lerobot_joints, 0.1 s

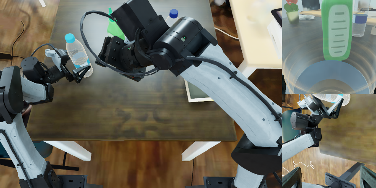R joints 51 113 131 -66 -10 62, 289 94 315, 27 63 -73, -2 -75 -66, 68. L joints 13 126 53 64 62 9, 474 266 79, 64 -76 -8, -76 -65 0, 97. Camera -3 7 749, 43 1 -90, 1 -100 -1
{"right_j1.pos": 51.0, "right_j2.pos": 112.7, "right_j3.pos": 131.3, "right_j4.pos": -66.5, "right_j5.pos": -10.4, "right_j6.pos": 62.3, "right_grip.pos": 69, "left_j1.pos": 12.9, "left_j2.pos": 126.5, "left_j3.pos": 52.6, "left_j4.pos": 63.6, "left_j5.pos": 62.4, "left_j6.pos": 9.1, "left_grip.pos": 99}

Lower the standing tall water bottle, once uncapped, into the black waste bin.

{"right_j1.pos": 51.0, "right_j2.pos": 112.3, "right_j3.pos": 131.1, "right_j4.pos": -66.4, "right_j5.pos": -10.4, "right_j6.pos": 62.3, "right_grip.pos": 70, "left_j1.pos": 12.9, "left_j2.pos": 127.6, "left_j3.pos": 52.6, "left_j4.pos": 65.2, "left_j5.pos": 62.4, "left_j6.pos": 8.4, "left_grip.pos": 100}
